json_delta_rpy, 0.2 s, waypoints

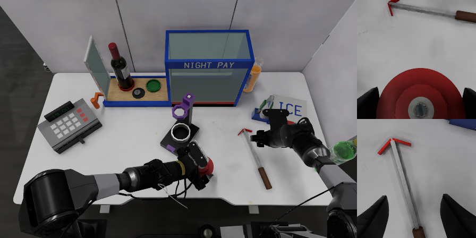R 308 -302 119, 34 1 -94, 0 -100 -1, 52. L 215 -79 107, 33 -63 -71, -88 -48 2, 82. Camera -4 -9 855, 47 2 -88, 2 -100 -1

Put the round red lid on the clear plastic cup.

{"right": {"position": {"x": -0.1, "y": 0.0, "z": 0.0}}, "left": {"position": {"x": 1.0, "y": 4.1, "z": -5.0}, "rotation": {"roll": 1.0, "pitch": 0.9, "yaw": 0.0}, "grip": 0.76}}
